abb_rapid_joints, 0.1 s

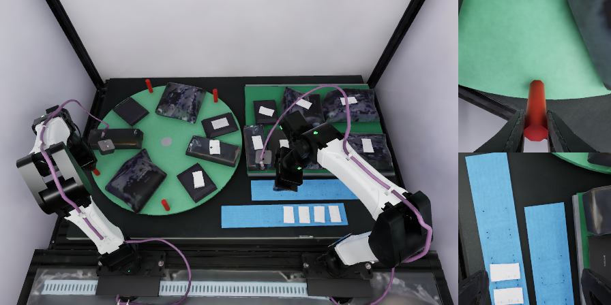R joints 29 82 68 -65 -16 -55, 223 -128 160, 4 33 -94, 100 -9 1, 69. L joints 30 106 78 -61 -1 87, 297 476 84, 2 2 -100, -84 -54 -2, 16. Camera -166 -7 965, 51 2 -86, 2 -100 -2
T_ROB_R: MoveAbsJ [28.7,81.5,67.6,-64.6,-16.3,-54.7], vmax, fine, tool0;
T_ROB_R: g_MoveTo 69.2;
T_ROB_L: MoveAbsJ [29.9,105.7,78.5,-61.3,-0.7,87.1], vmax, fine, tool0;
T_ROB_L: g_MoveTo 16.2;

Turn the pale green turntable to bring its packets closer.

T_ROB_R: MoveAbsJ [24.1,77.2,64.0,-67.6,-18.4,-62.0], vmax, fine, tool0;
T_ROB_R: g_MoveTo 68.0;
T_ROB_L: MoveAbsJ [30.4,99.2,68.6,-59.5,1.1,80.8], vmax, fine, tool0;
T_ROB_L: g_MoveTo 11.4;
